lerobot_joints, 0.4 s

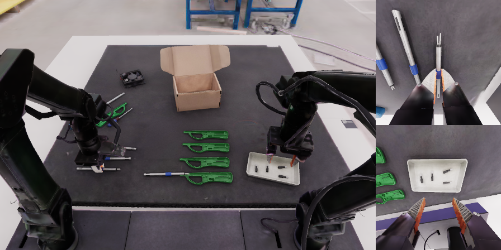R joints 10 76 45 -60 0 19, 196 -264 97, -1 0 -100, -24 -97 0, 55. L joints -4 94 41 -37 0 87, 235 266 16, -1 0 -100, -100 4 1, 9. Camera -220 -7 623, 73 0 -69, 0 -100 -1
{"right_j1.pos": 10.3, "right_j2.pos": 75.9, "right_j3.pos": 45.1, "right_j4.pos": -60.3, "right_j5.pos": 0.3, "right_j6.pos": 19.2, "right_grip.pos": 61, "left_j1.pos": -3.9, "left_j2.pos": 94.0, "left_j3.pos": 41.3, "left_j4.pos": -37.1, "left_j5.pos": -0.2, "left_j6.pos": 87.1, "left_grip.pos": 10}

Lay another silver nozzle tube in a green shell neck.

{"right_j1.pos": 10.3, "right_j2.pos": 75.9, "right_j3.pos": 45.1, "right_j4.pos": -60.3, "right_j5.pos": 0.3, "right_j6.pos": 19.2, "right_grip.pos": 62, "left_j1.pos": -7.1, "left_j2.pos": 89.0, "left_j3.pos": 47.3, "left_j4.pos": -48.0, "left_j5.pos": -0.2, "left_j6.pos": 83.9, "left_grip.pos": 0}
